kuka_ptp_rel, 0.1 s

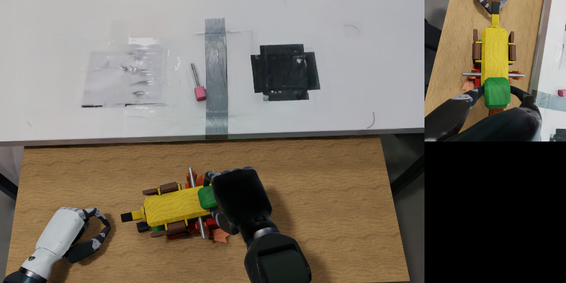R joints -15 7 21 -34 -86 10 62, 382 -2 106, 19 39 -90, 92 26 31, 37, tips 0 99 171, 1 154 187, -13 98 116, -31 103 119, -51 105 116. L joints -2 49 -38 -1 14 -9 26, 358 202 -25, 27 -88 -39, 88 7 46, 0, tips 37 100 170, 37 122 179, 37 94 119, 53 96 115, 70 102 112. Camera 126 -17 905, 42 2 -91, 4 -100 0

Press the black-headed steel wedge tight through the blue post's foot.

R: PTP_REL {A1 0.08, A2 0.01, A3 0.05, A4 -0.01, A5 -0.07, A6 -0.01, A7 -0.14}
R: GRIP(0.0)
